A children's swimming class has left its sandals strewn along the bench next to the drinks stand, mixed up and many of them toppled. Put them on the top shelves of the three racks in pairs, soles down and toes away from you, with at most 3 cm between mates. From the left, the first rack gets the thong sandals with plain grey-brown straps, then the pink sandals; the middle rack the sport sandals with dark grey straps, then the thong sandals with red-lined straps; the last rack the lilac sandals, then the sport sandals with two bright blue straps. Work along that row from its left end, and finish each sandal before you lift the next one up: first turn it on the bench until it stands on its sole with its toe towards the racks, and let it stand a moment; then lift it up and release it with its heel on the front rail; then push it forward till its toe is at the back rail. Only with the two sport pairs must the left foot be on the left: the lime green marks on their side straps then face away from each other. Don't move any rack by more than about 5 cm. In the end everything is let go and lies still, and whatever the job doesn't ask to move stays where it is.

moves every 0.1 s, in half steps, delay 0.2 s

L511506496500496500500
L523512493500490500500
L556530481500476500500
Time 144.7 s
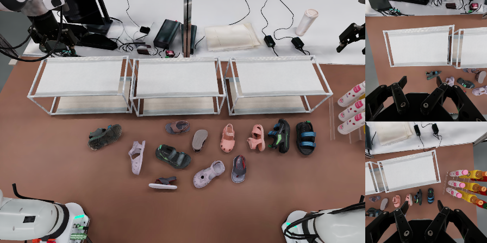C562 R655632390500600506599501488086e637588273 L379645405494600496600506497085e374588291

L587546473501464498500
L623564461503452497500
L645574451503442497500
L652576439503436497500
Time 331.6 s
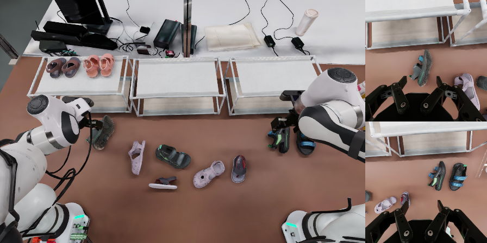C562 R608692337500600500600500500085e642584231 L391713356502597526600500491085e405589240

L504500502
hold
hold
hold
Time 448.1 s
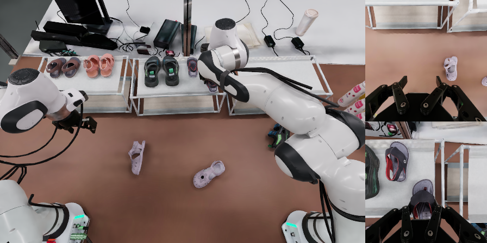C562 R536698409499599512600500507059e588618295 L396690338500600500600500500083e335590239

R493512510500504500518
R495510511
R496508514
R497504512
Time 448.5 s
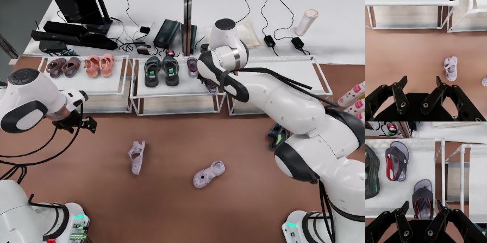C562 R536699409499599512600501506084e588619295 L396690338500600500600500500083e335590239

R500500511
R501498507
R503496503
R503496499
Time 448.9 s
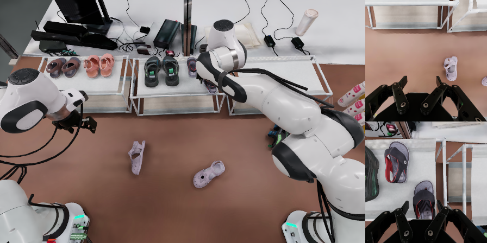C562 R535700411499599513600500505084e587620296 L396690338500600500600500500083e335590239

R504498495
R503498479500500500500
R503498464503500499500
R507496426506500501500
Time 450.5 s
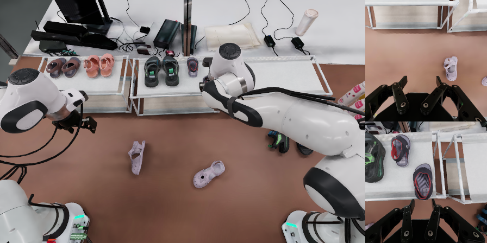C562 R536698393498596527600502503053e592601275 L396690338500600500600500500083e335590239

R508496506506494496500
R506500531506494496500
R504504554504494495500
R498514578504494495500
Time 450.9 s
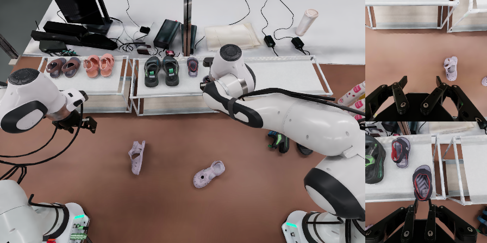C562 R536697394497596529600502502034e591601276 L396690338500600500600500500083e335590239

R490526590502492495500
R483532597500490496500
R479530600499490497500
R477522601499490497500
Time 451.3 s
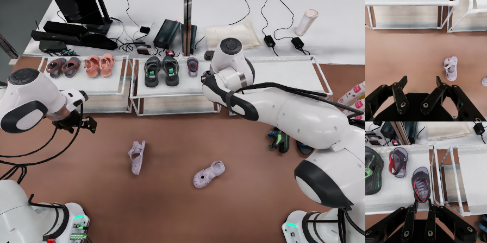C562 R538698406499595531600501501034e589607282 L396690338500600500600500500083e335590239

R476514599499490497500
R477508586499490497500
R478506573499490497500
R481504553501490498500
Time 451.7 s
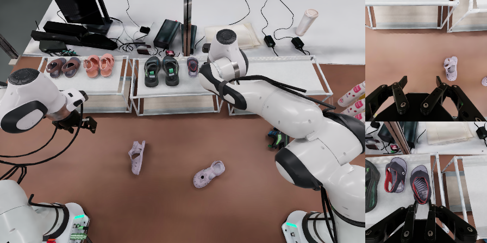C562 R536700420499595531600501501034e586618292 L396690338500600500600500500083e335590239

R484504537500490500500
R487502520500490500500
R490500509498490499500
R492500503498490499500
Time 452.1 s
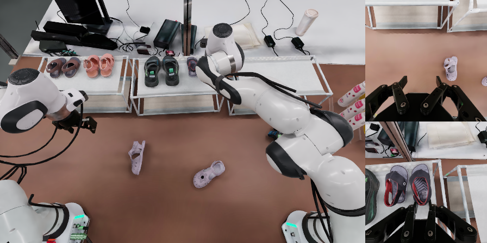C562 R535701427500595531600500501034e585626299 L396690338500600500600500500083e335590239

R494500499498492499500
R496500500499492502500
R496500500499492502500e511494505
R498500499499492502500
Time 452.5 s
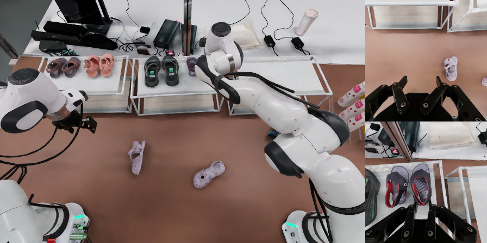C562 R534701428500595531600500502034e586628300 L396690338500600500600500500083e335590239

hold
R504494502
R503492499
R503492499
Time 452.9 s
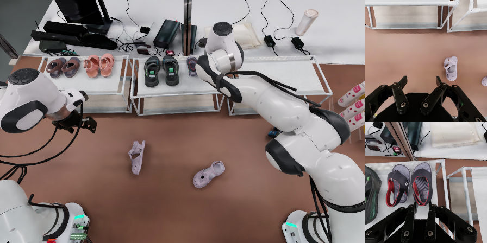C562 R534702428497596529600502505034e587628301 L396690338500600500600500500083e335590239

R503494497
R505496498
R506498496
R506502496
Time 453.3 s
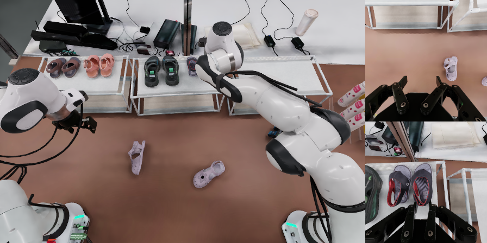C562 R533700428498595531600500507034e587628301 L396690338500600500600500500083e335590239

R504504495
R502504495
R502502496
hold
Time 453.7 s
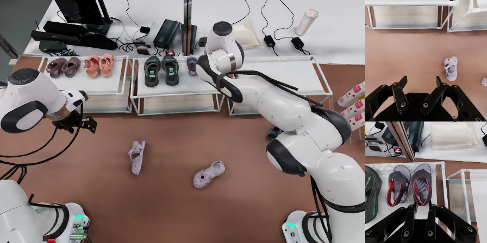C562 R534701428498595531600500506034e587627301 L396690338500600500600500500083e335590239

hold
hold
hold
hold
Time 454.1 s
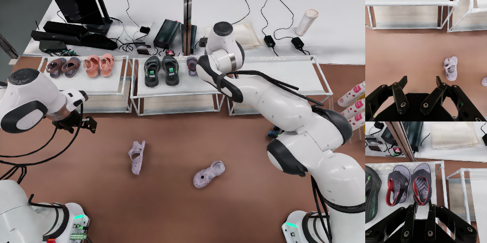C562 R534701428498595530600501506034e587627301 L396690338500600500600500500083e335590239

R498500495
R500500491
R501492478501500498507
R503486469501500498507
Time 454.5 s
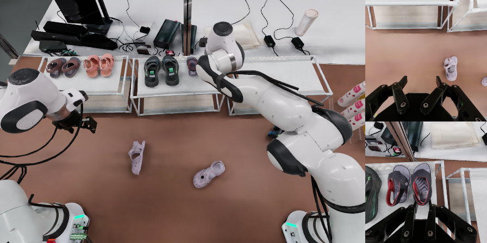C562 R534701427498595530600501506034e587626300 L396690338500600500600500500083e335590239

R503464444500500500508
R505444425500498500500
R498434416498488499500
R490432410497478497500
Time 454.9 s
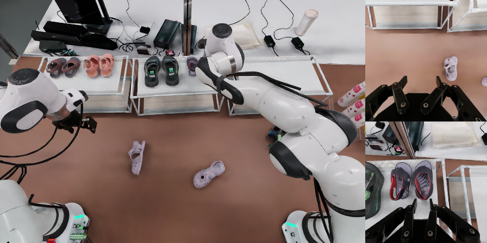C562 R532698422498595531600500506042e587620296 L396690338500600500600500500083e335590239

R472450411495460496500
R459470416496444494500
R444498414494428493507
R433514411495420491507
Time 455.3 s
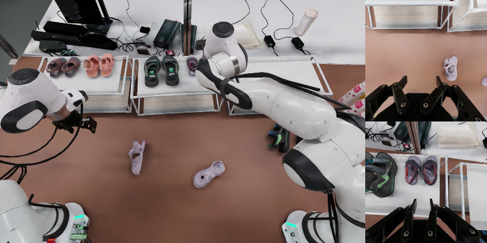C562 R527689409495596529598499521042e589611287 L396690338500600500600500500083e335590239

R423528408498412490511
R417536406500406491500
R414540403500402491508
R414540403502402490500
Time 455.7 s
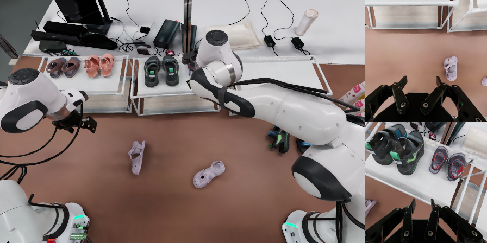C562 R515692393488597522580496559053e589607283 L396690338500600500600500500083e335590239

R415538405504402491507
R416536408504402491500
R416538410506402492507
R416538414506404492500
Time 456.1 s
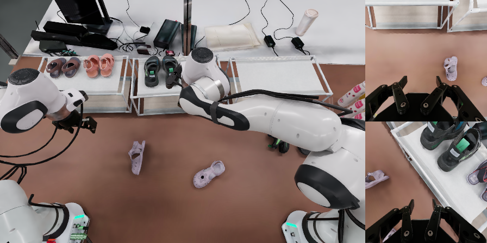C562 R500699376483598515541493591060e588606280 L396690338500600500600500500083e335590239

R412540417508404493507
R411544421510404493500
R407550423511402494507e470534513
R404556426511402496500e466542518
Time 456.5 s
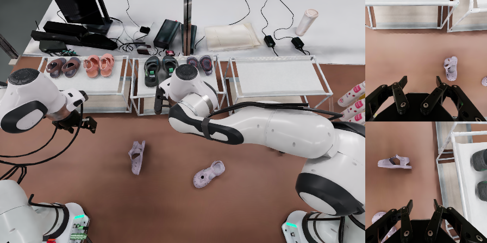C562 R486704358482598508492490599067e585607278 L396690338500600500600500500083e335590239

R401558427510404498508
R398558435509404500500
R395556440510404502507
R392554443510404502500
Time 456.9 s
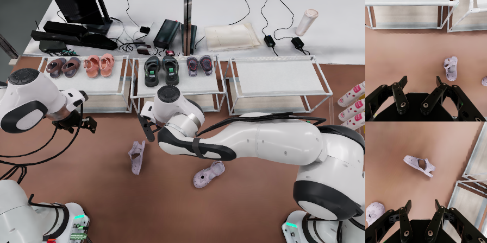C562 R473711339482598504444487582075e581610277 L396690338500600500600500500083e335590239

R390556442509406504507
R388556441509406504500
R398552450508416506506
R407550458506426505500
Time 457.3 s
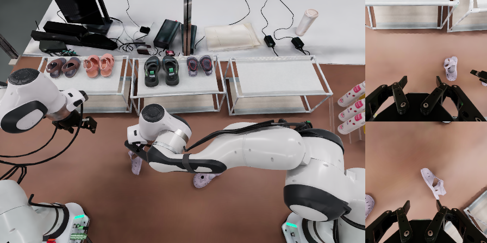C562 R459718324481598499412483544083e576616277 L396690338500600500600500500083e335590239

R428540481505446504500
R445532500503462503500
R465522519501478503500
R478516530499488502500
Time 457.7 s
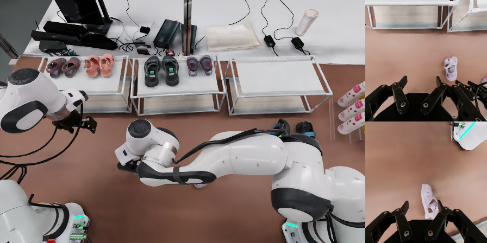C562 R448723313479598496403480512084e571622277 L396690338500600500600500500083e335590239

R487512534499494502500
R490510533
R492512532
R492512532
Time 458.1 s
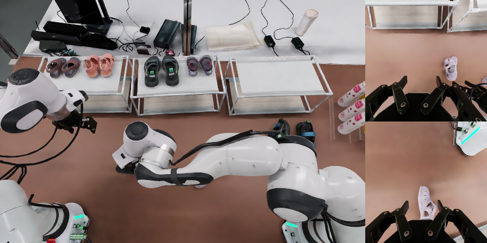C562 R446723313479598496403479508084e570625278 L396690338500600500600500500083e335590239

R491510529
R490502526
R488492517
R490486507
